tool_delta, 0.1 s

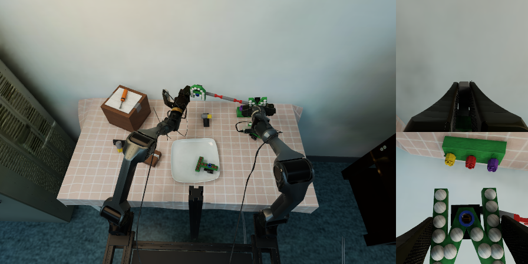R 295 806 664, 20 52 83, -97 22 9, 81. L -35 833 797, 33 -9 94, -2 -100 -8, 12. Camera 1019, 2 84 54, 100 -2 0

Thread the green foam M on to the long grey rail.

R507507503500501503499 L500500500500500500488
